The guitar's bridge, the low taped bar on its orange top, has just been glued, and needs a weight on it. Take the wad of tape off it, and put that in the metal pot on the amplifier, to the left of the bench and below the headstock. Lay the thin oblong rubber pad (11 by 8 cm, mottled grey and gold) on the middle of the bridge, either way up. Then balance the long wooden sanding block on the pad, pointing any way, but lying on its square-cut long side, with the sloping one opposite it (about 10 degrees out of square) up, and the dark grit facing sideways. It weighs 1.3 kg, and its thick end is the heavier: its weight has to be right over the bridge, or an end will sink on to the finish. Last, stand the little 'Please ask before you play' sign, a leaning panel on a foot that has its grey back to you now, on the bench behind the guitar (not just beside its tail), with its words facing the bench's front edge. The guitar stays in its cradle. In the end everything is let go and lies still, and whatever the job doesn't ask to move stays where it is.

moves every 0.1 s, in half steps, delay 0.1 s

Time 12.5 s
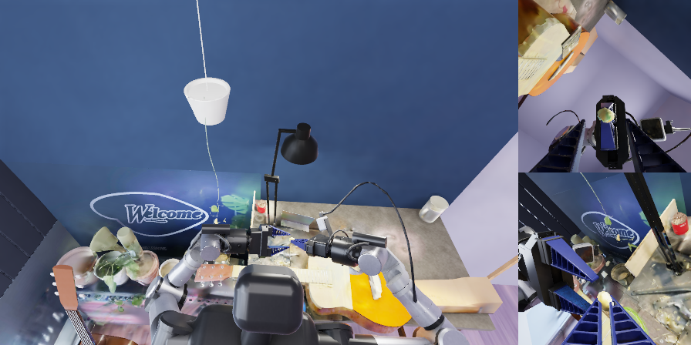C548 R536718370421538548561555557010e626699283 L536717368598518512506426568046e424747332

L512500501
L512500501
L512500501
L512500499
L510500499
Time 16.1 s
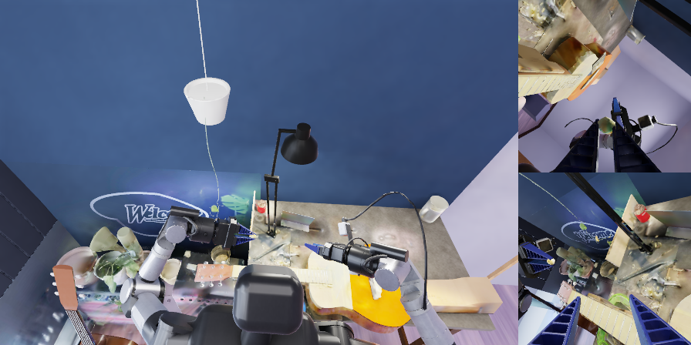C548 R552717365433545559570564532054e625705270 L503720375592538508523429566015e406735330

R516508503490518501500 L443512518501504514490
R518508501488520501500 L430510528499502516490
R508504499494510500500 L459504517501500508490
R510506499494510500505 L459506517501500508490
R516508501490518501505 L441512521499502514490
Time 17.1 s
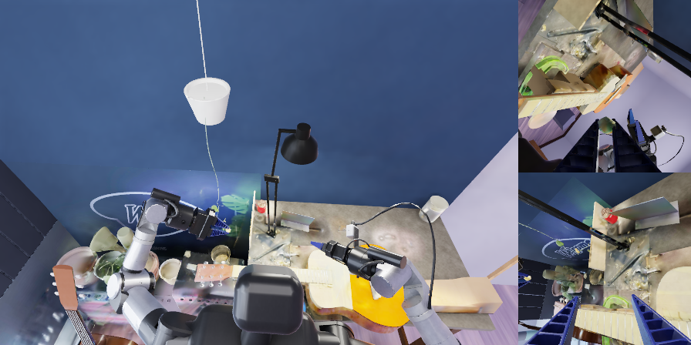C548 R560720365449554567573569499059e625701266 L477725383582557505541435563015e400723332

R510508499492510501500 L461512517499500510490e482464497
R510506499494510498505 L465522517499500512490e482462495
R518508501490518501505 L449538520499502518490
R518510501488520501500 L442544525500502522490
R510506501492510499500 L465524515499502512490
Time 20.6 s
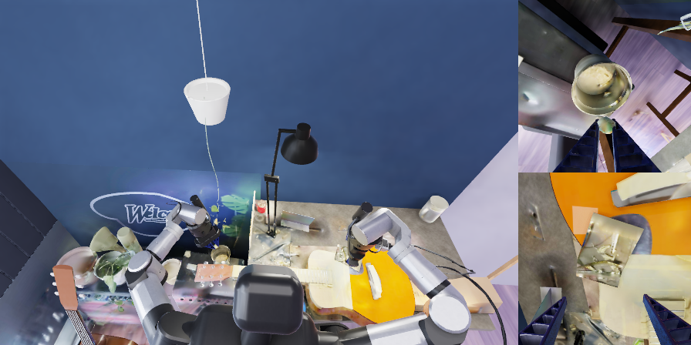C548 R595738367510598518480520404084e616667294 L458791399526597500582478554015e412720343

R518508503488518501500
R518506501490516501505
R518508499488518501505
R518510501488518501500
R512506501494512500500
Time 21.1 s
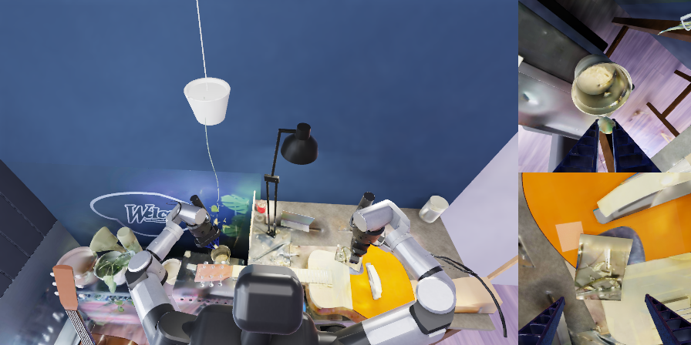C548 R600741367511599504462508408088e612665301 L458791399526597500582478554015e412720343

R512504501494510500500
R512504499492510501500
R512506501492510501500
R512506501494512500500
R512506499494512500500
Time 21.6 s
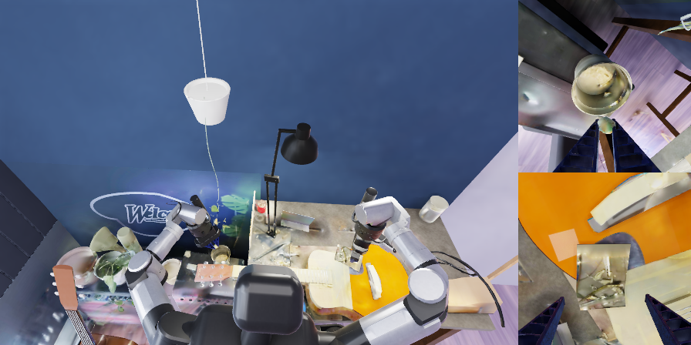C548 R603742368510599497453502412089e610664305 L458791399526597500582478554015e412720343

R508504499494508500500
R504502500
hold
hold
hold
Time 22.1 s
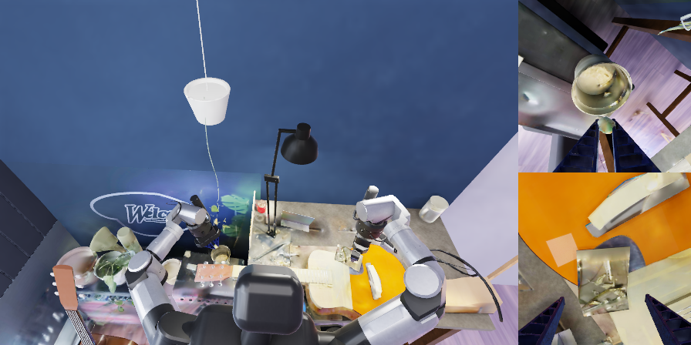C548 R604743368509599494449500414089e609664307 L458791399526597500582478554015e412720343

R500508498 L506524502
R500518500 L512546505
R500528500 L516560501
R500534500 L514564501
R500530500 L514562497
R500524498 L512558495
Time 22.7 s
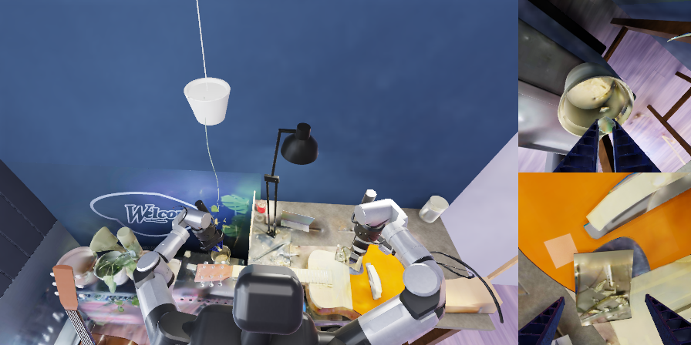C548 R604748368509599494449499414089e609665308 L462803400526596500582478553015e417725344

R500518500 L510552497
R500516500 L508546497
R500514500 L504526498500498500514
R500514500 L500510496500498500509
R500516500 L492478497500500500506
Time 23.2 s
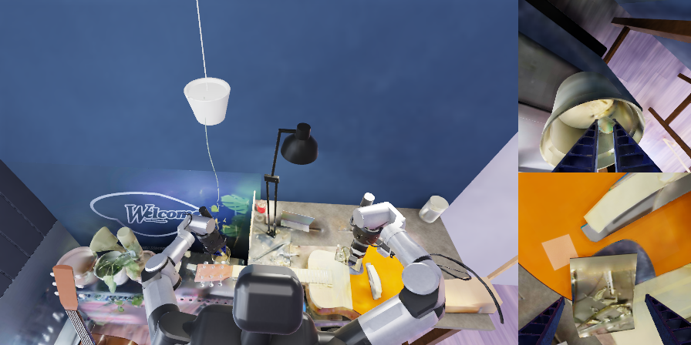C548 R604753368509599494449499414089e610666308 L465813400526596500582478553020e421729344

R500516500 L482454499
R500514500 L480436502
R498512500 L484428501
R498508500 L486438501
R500504500 L488446501
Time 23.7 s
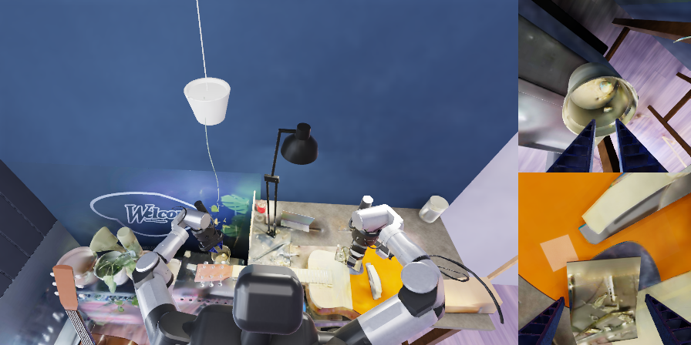C548 R604756368509599493449499414089e610667309 L460800400526597500582478554024e416725343

L488450499e488488497
L488454501e490490499
L492466499
L492476499
L496478500
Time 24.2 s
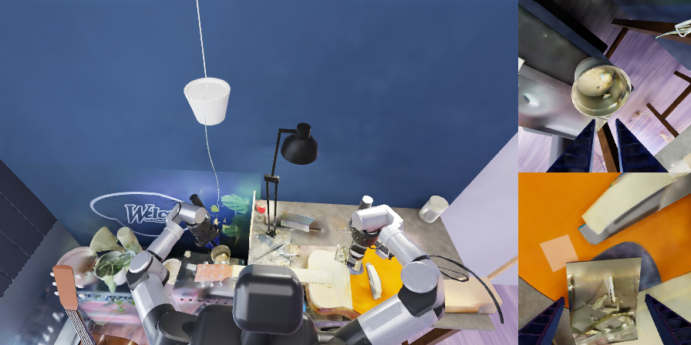C548 R604756368509599494449499414089e610667309 L457791400526597500582478554024e413721343

L494480500
L496482500
L496484498
L498484498
L496484500
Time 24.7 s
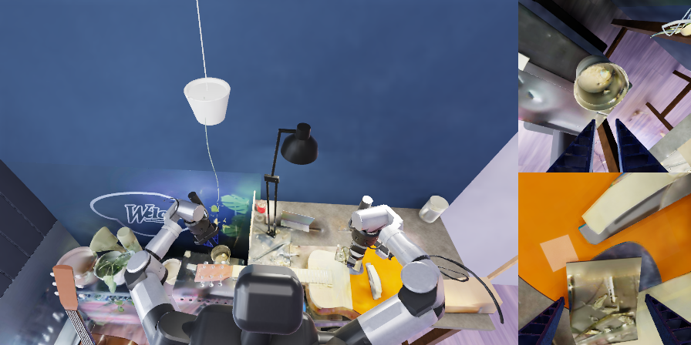C548 R604756368509599494449499414089e610667309 L456786400526597500582478553024e412719343

L498484500
L498488500
L498494498
hold
hold
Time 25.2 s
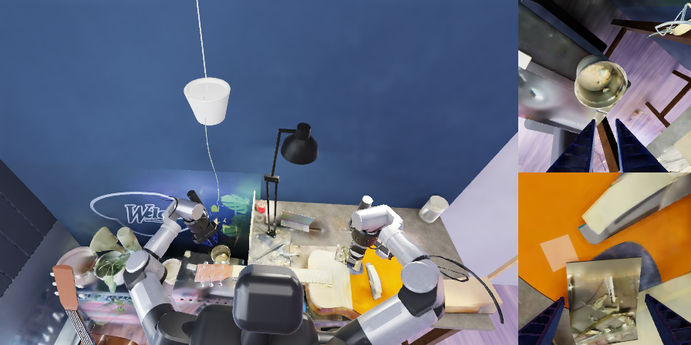C548 R604756368510599494449499414089e610667309 L456784400526597500582478553024e411718343

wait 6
R500502500
R500504500
R500506500
R500506500
R500506500
R500506500
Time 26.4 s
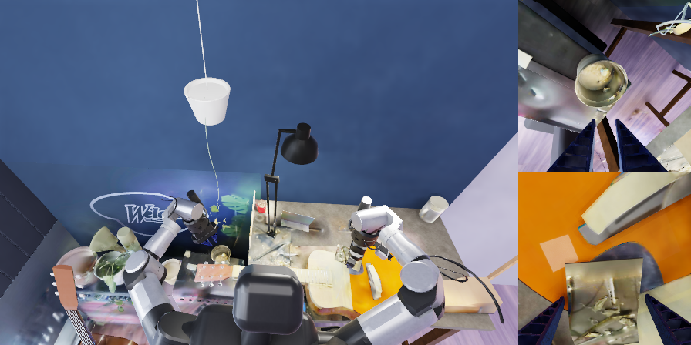C548 R604757368510599494449499414089e610667309 L456784400526597500582478553024e411718343

R500500500
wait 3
R500500500500500500460
R500500500500500500460
R500500500500500500460
R500500500500500500460
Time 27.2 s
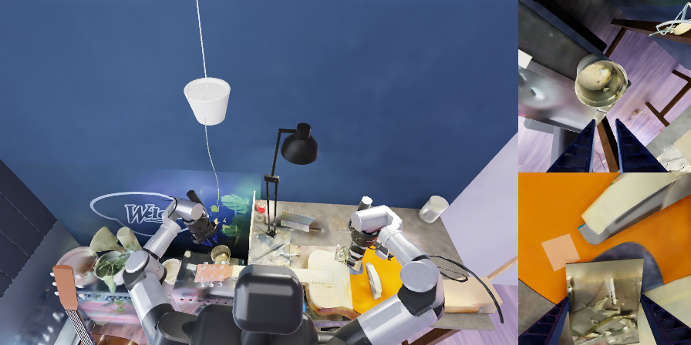C548 R604757368510599494449499414078e610667309 L456784400526596500582478553024e411718343

R500500500500500500460
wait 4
R502482498
R504462494
R509464489502514500490
R513476485502528502490
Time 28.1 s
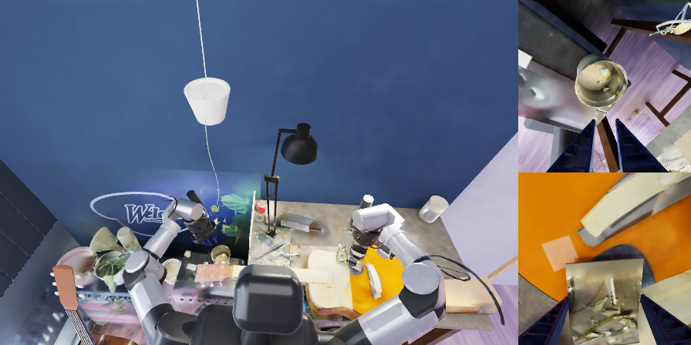C548 R605754367510599493449499414078e610667308 L456784400526596500582478553024e411718343

R518490473498534502490
R520496468498536500490
R521498466500536500490
R521498466500536502490
R521500466500536502490
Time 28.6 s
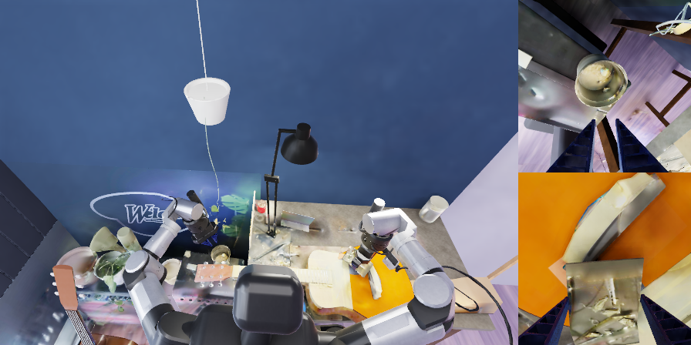C548 R610751359506599490423499437078e614668300 L456784400526596500582478553024e411718343

R520500468500536500490
R520498468498536500490
R520498468498536500490
R522498468500538500490
R521498466500536502490
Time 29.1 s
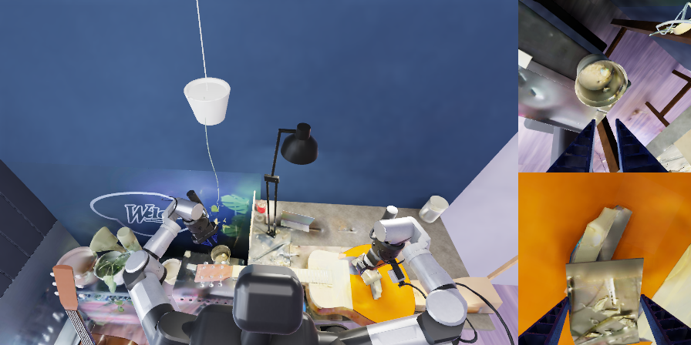C548 R615751352503599488407498464078e618671293 L456784400526596500582478553024e411718343

R520500468500536502490
R516502473500534500490
R509500483500520500490
R507504489500512502490
R507508491502512502490
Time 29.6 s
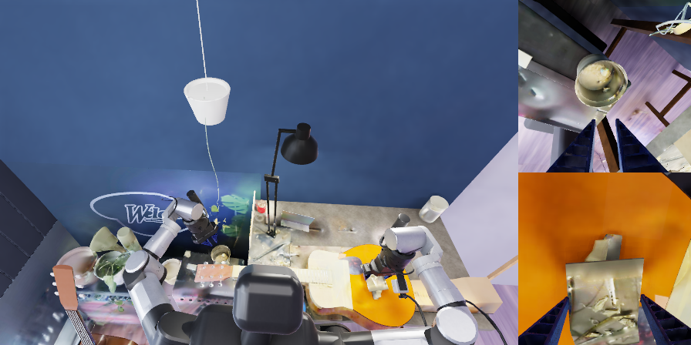C548 R620752344499599487400498494078e621676285 L456784400526596500582478553024e411718343

R507510489500514500490
R504506494500508500490
R502506498
R502510498
R500512498
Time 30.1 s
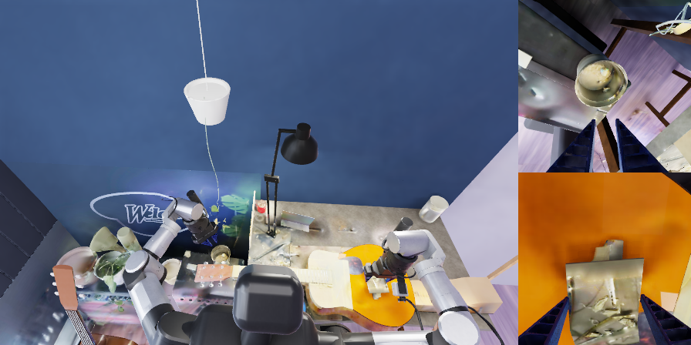C548 R621754343497599487400498501078e622678283 L456784400526596500582478553024e411718343

R500512498
R502510498
R502506498500500500514
R500502500500500500514
R500500500500500500511
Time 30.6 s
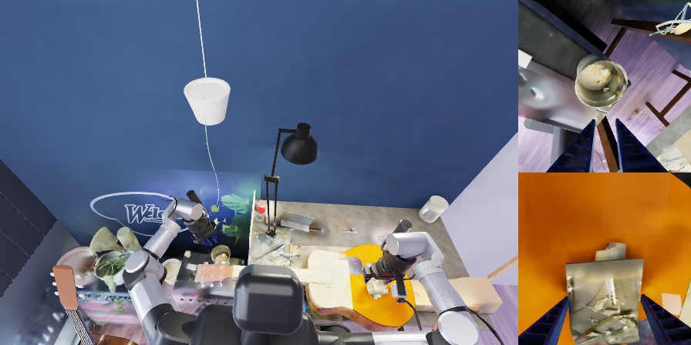C548 R621756343497599487400498501084e622678283 L456784400526596500582478553024e411718343

hold
hold
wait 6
R502476500
R502454500
R517428507504500498500
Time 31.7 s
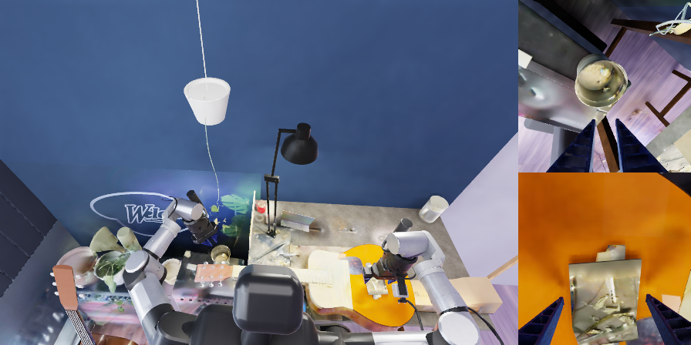C548 R621753342498599486400498501090e622678283 L456784400526596500582478553024e411718343

R531414508504502496500
R551442512509504489500
R565474515511506483500
R569488509511508483500
R569488511511506483500
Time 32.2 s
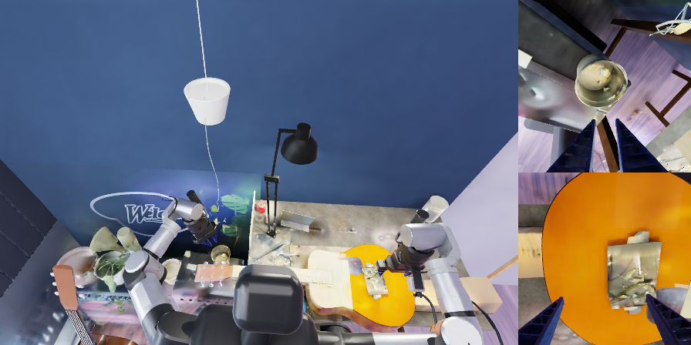C548 R633740344507599491400508504090e622677282 L456784400526596500582478553024e411718343

R569494511511506483500
R571494513511508483500
R543498507505504490500
R542498505505504490500
R563498509509506485500
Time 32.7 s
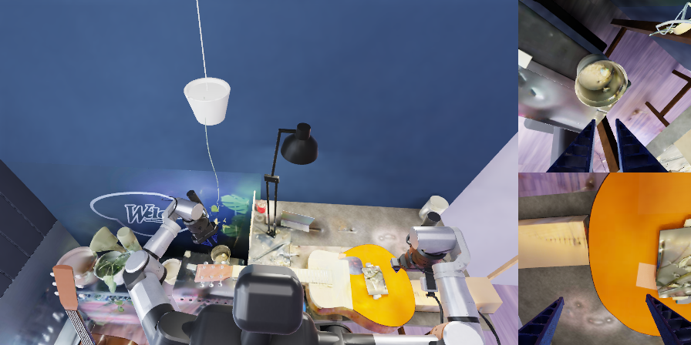C548 R649738346521598498403521510090e623679280 L456784400526596500582478553024e411718343

R573500508509508483500
R544500503505504490500
R542504503505504490500
R563506507509506483500
R573508504509508483500
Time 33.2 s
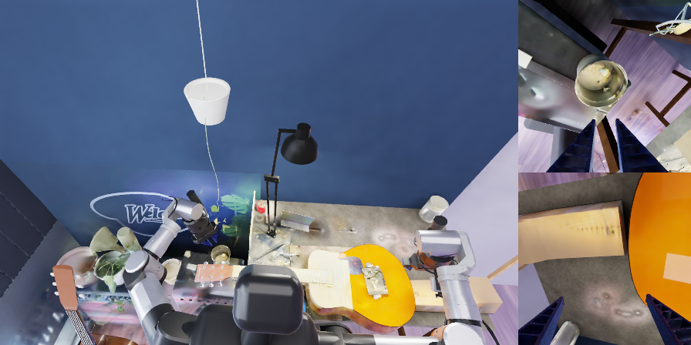C548 R664738348534594503407533516090e623680279 L456784400526596500582478553024e411718343

R544506503505504490500
R544508503505504490500
R561514505507506485500
R570520501509508483500
R542512501505504490500
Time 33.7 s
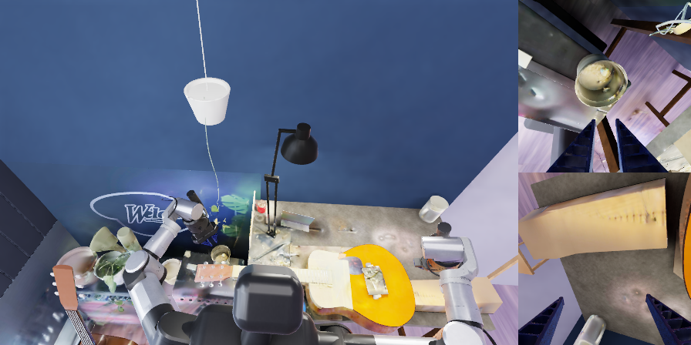C548 R680740350546588508413544523090e623681279 L456784400526596500582478553024e411718343

R542516499505504490500
R560520503507506485500
R568528499507508485500
R542516499503504490500
R542518495503504490500
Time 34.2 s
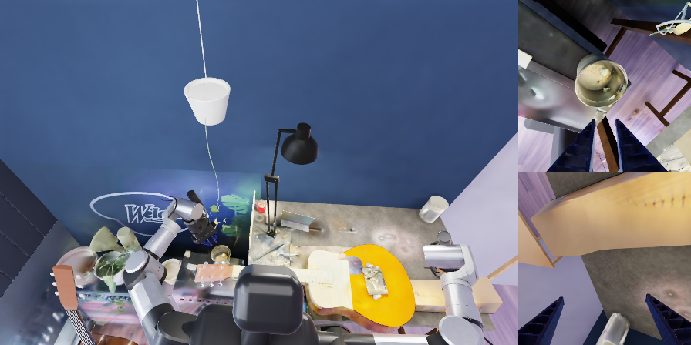C548 R693745351556582511419551530090e623681280 L456784400526596500582478553024e411718343

R556524504507504485500
R568532497507506483500
R542520495503504490500
R538518493501504490500
R542518503505504490500
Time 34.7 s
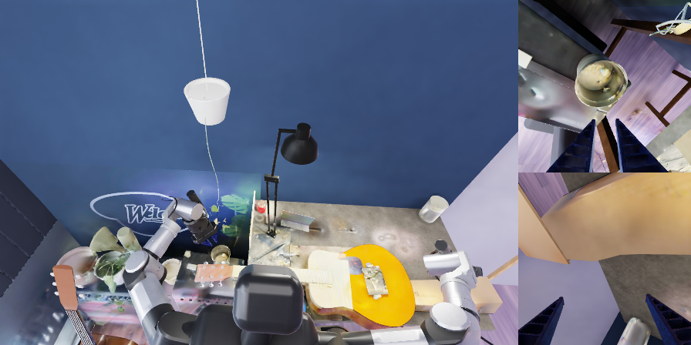C548 R706751351565575512427558536090e622679286 L456784400526596500582478553024e411718343

R542520497503504490500
R538514493501504490500
R528512496501502492500
R518508497
R516506497500502496500
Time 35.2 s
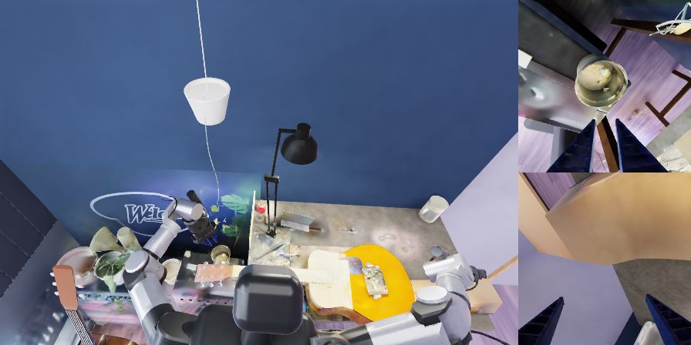C548 R714755351571569513433562540090e620678294 L456784400526596500582478553024e411718343

R514504501
R512504501502500496500
R514502501
R512506501502500498500
R512502503
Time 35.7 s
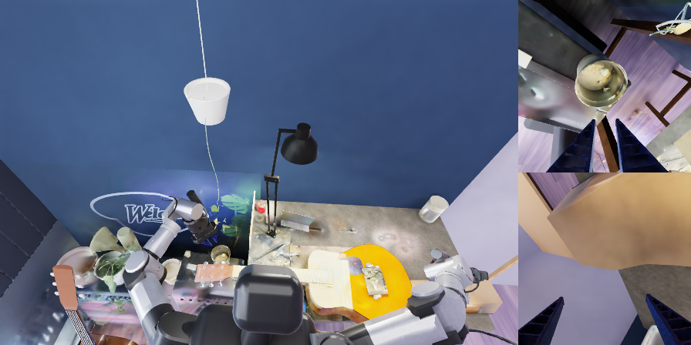C548 R717756351573567513434563541090e620679297 L456784400526596500582478553024e411718343

R510502501500502496500
R506500504
hold
hold
hold
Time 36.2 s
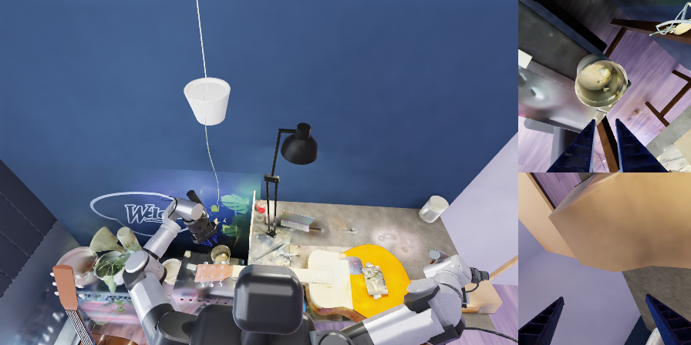C548 R719757351575566512436565542090e620682301 L456784400526596500582478553024e411718343

hold
R508518503
R516536505
R522546504500498500500
R524548504
R522540498
R516532497
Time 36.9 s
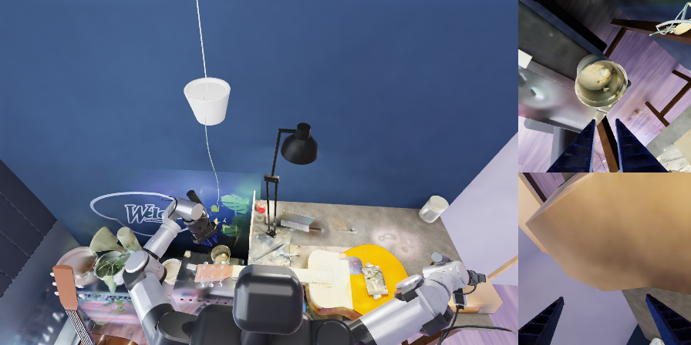C548 R723767352574566513435564542090e619690306 L456784400526596500582478553024e411718343

R511516487
R503504484
R500500472498496502500
R500502468496494504500
R500504452492494507500
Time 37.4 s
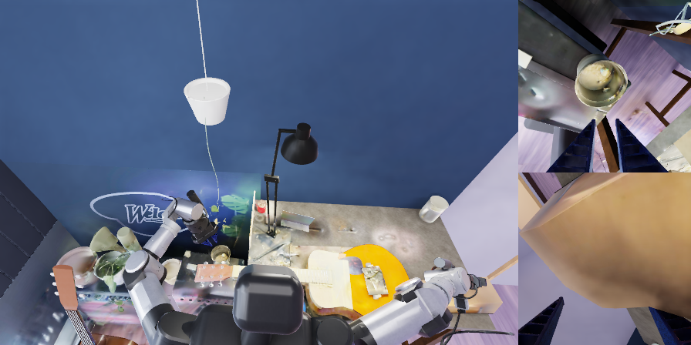C548 R724770350573566516434563541091e620693304 L456784400526596500582478553024e411718343

R499506442491494509500
R499506436491496509500
R499508438491496509500
R499508456492498507500
R499508460492498505500
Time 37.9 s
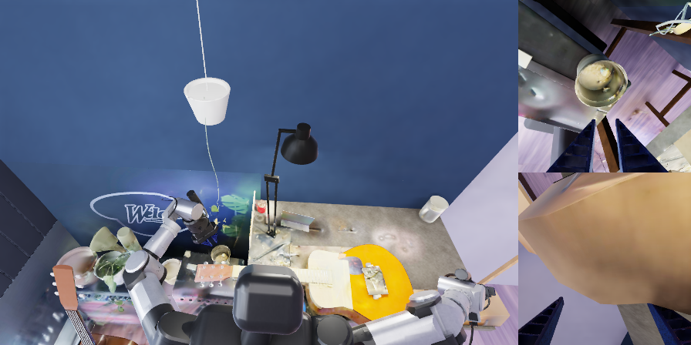C548 R724769340568571517428561533091e623689295 L456784400526596500582478553024e411718343

R497508462492496507500
R499508456492498507500
R499506462494500504500
R500506468494498502500
R498506474494498502500
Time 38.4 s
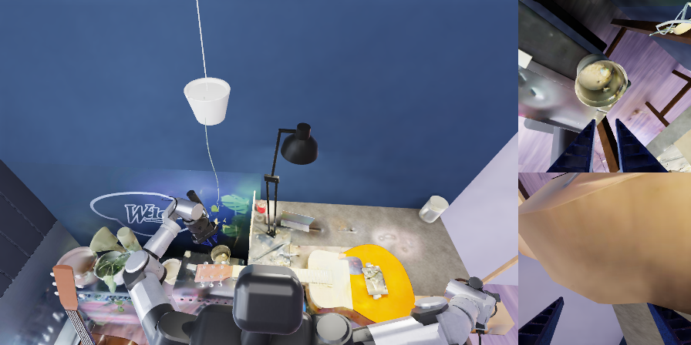C548 R724770334565574517425559529091e624688291 L456784400526596500582478553024e411718343

R500506474494498502500
R500506472494498502500
R500506470494500502500
R500506472494500504500
R498504478494500504500
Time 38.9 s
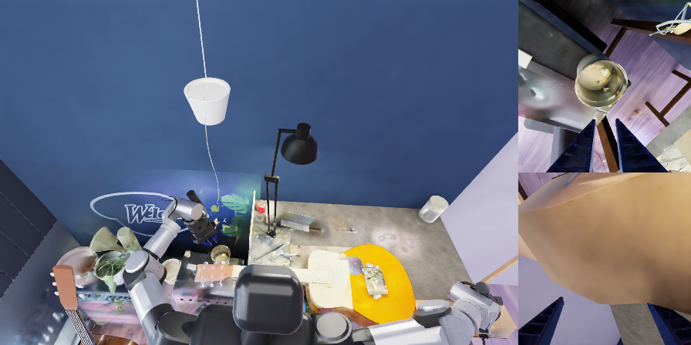C548 R724770331564575517423559526091e624688289 L456784400526596500582478553024e411718343

R501504482
R501504486
R499504486
R499504488
R499504488
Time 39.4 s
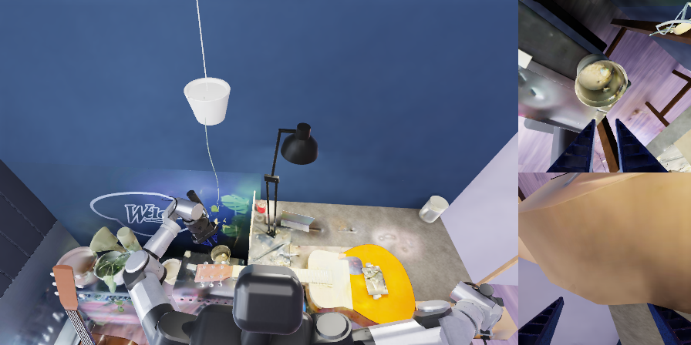C548 R724770330563576517423558526091e624688289 L456784400526596500582478553024e411718343

R499504488
R501504488
R501504488
R499504488
R499504488
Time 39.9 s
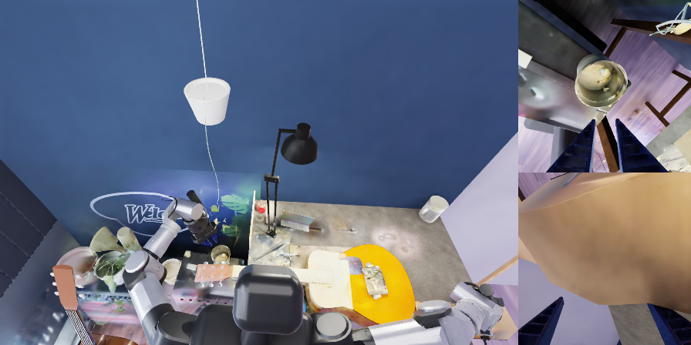C548 R724770330563576517423558526091e624688289 L456784400526596500582478553024e411718343

R499504488
R499504488
R499504484
R498504478
R495480486500494500500
R492456495504488500500
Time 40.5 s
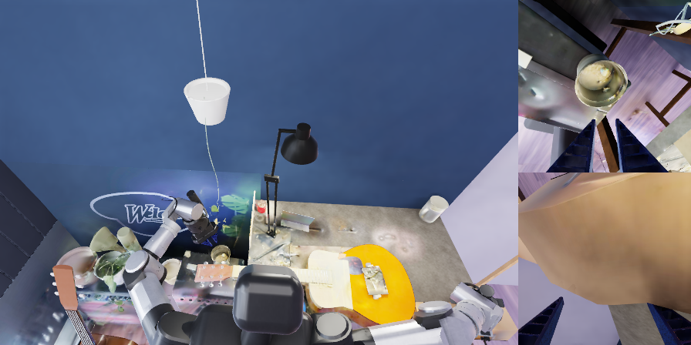C548 R723770329563576517423558525091e624687286 L456784400526596500582478553024e411718343

R485446493508484493500
R475452490507478489500
R463474469501474484500
R462492449494474478500
R455500443492472479500
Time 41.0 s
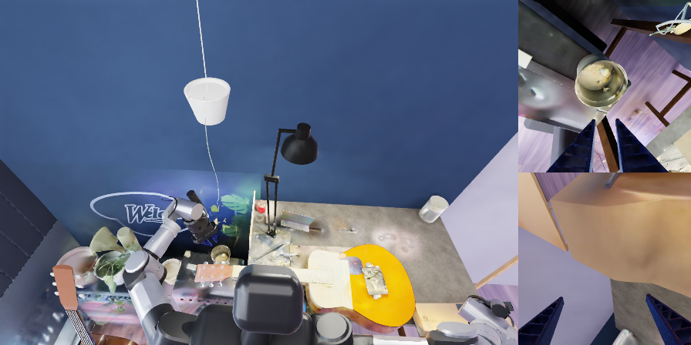C548 R719758323567568531427567512091e621677271 L456784400526596500582478553024e411718343

R455500441492472479500
R473502464497486488500
R473502466497486488500
R464496455494476478500
R477500458497486486500
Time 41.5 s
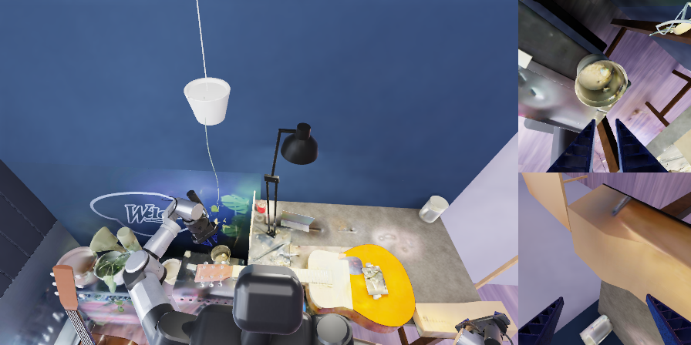C548 R711757311571557542439579494091e617673257 L456784400526596500582478553024e411718343

R475502468497484488500
R467496458494476478500
R465508441492476477500
R465518457494474476500
R471530468504486474500
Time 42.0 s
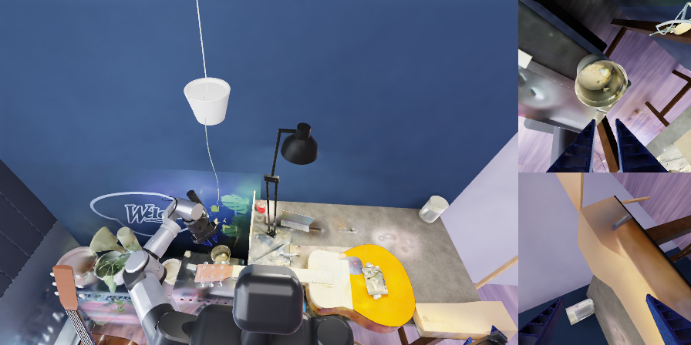C548 R703758299571547553458588478091e612676245 L456784400526596500582478553024e411718343

R476540474516496471500
R475558492522500472495
R480568498522500470495
R483570507522500470500
R485570507522502470500
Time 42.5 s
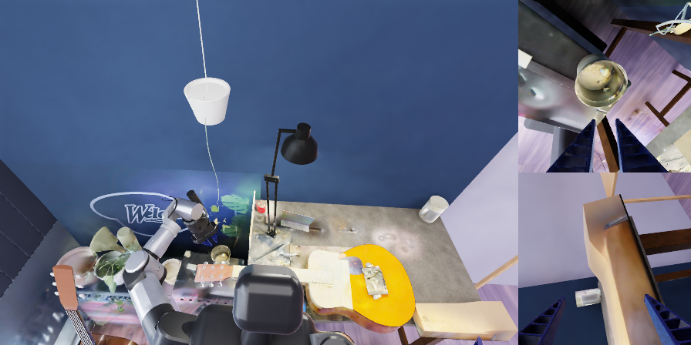C548 R698768295577520561484598488087e610698235 L456784400526596500582478553024e411718343

R492542507513500485500
R511526513505500492500
R526516524507500489500
R526516526506502496500
R528504522
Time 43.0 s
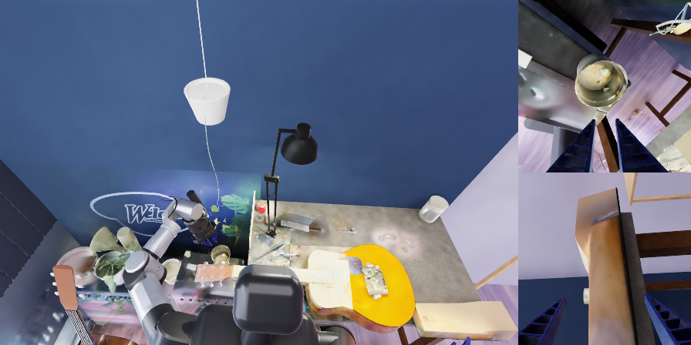C548 R699779299579500562499600500087e608724239 L456784400526596500582478553024e411718343

R523500518
R515500515
R513502511
R513502511
R511500509
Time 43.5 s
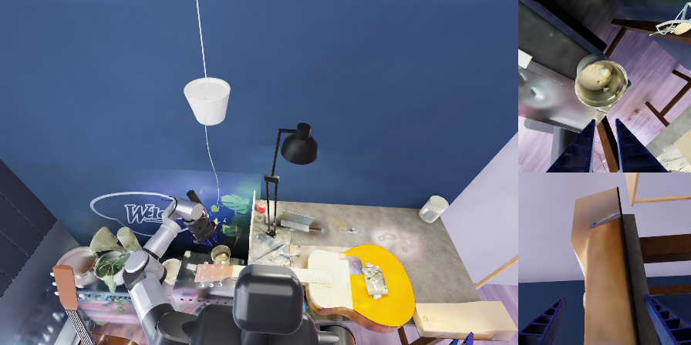C548 R703779302579500561500600501087e609727243 L456784400526596500582478553024e411718343

R509500509
R509502509
R509502509
R509500507
R504500506
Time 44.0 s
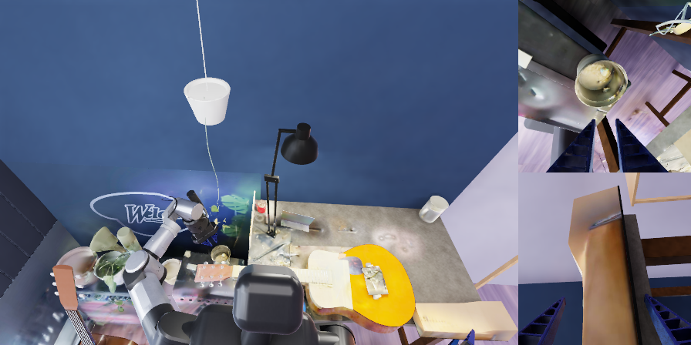C548 R706779305579500561500600501087e610728246 L456784400526596500582478553024e411718343

hold
hold
hold
R504502506500498500494
R509502509500498500494
R511500509
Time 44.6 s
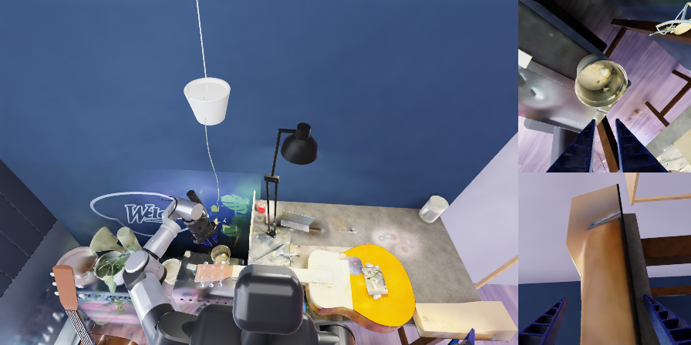C548 R707779306579500562499600501083e611729248 L456784400526596500582478553024e411718343

R507500508
R506500506500500500494
R509500507500500500494
R509500509
R509500509
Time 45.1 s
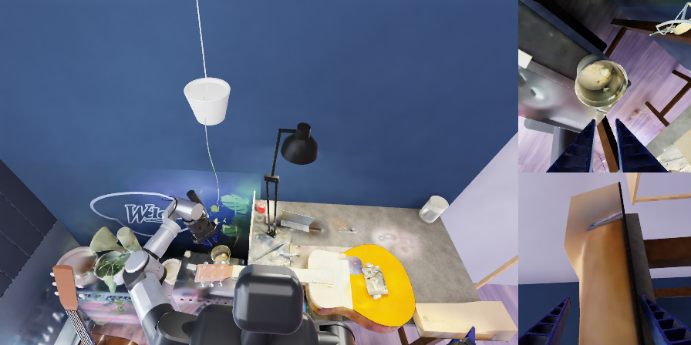C548 R709779307578500562500600501076e611730250 L456784400526596500582478553024e411718343

R504500506500500500460
R502500502500500500460
R500500500500500500460
R500498500500500498460
R500498500500500500460
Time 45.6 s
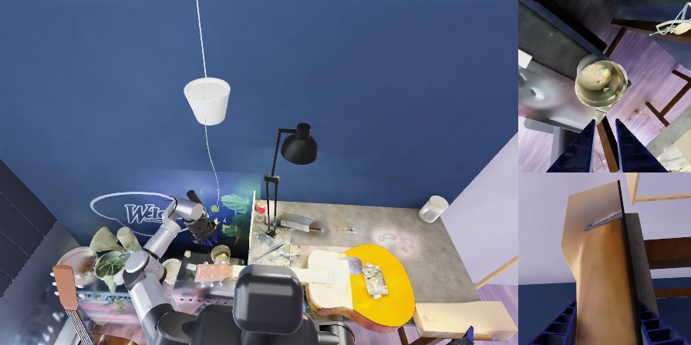C548 R710780308578500562500600501054e612731251 L456784400526596500582478553024e411718343

R500498500500500500460
hold
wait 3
R500490502494500498490
R500482504486500499490
R500470506480500500490
